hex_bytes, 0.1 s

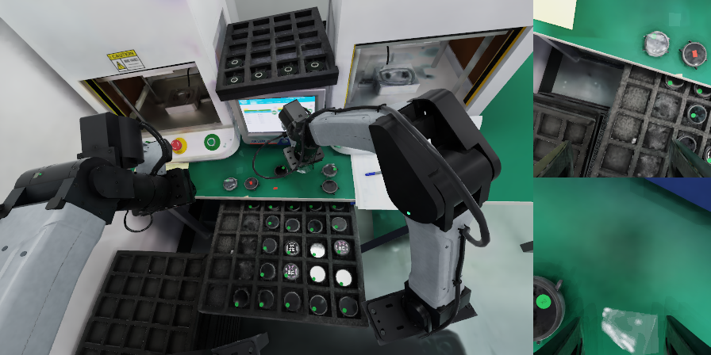R 18 574 403, -13 94 31, 94 1 35, 52. L -255 385 217, -10 89 44, 98 0 22, 60. Camera 607, -13 84 52, 99 15 0

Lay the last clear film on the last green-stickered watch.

8038047FF7FC7F7809772800800800800800800629
